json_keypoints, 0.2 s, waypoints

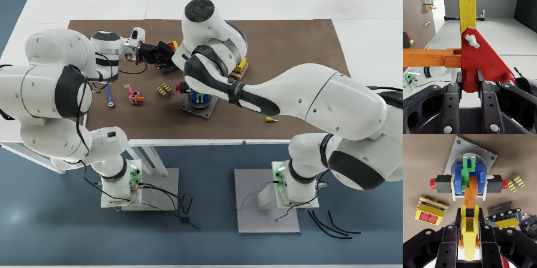R 278 32 302, 29 2 -96, -3 100 2, 21. L 341 100 296, -25 -97 1, 1 0 100, 23. Camera -294 6 982, 42 2 -91, 1 -100 -2
{"right": {"points": [243.7, 29.1, 416.9, 278.9, 11.3, 301.7, 277.7, 52.8, 302.4]}, "left": {"points": [370.8, 216.4, 295.1, 340.9, 100.3, 317.1, 340.4, 100.3, 274.3]}}

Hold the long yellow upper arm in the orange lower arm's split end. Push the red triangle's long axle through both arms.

{"right": {"points": [242.3, 26.2, 416.8, 277.3, 19.5, 301.8, 276.7, 39.5, 302.1]}, "left": {"points": [365.7, 213.1, 296.8, 337.4, 96.4, 306.1, 337.7, 96.5, 285.7]}}
